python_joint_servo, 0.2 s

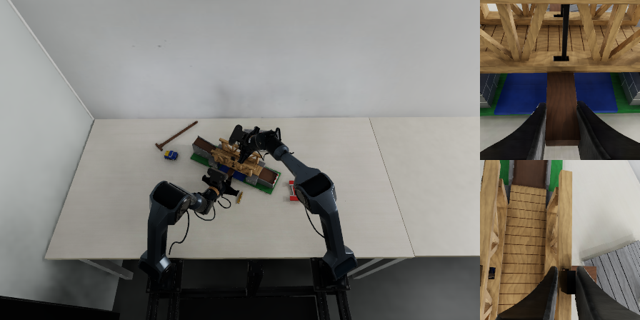R joints 31 126 -105 14 39 -45, 484 13 130, 44 40 -80, 86 -45 25, 15. L joints -33 117 -37 -6 -46 1, 384 73 42, 78 -40 -48, -46 -89 -1, 23. Camera -170 17 1070, 53 0 -85, -1 -100 -1
right.servo_j([0.546, 2.201, -1.828, 0.246, 0.674, -0.792])
right.gripper.move(0.015)
left.servo_j([-0.581, 2.046, -0.649, -0.107, -0.800, 0.015])
left.gripper.move(0.023)

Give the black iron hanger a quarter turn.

right.servo_j([0.545, 2.201, -1.832, 0.254, 0.680, -0.806])
right.gripper.move(0.008)
left.gripper.move(0.000)
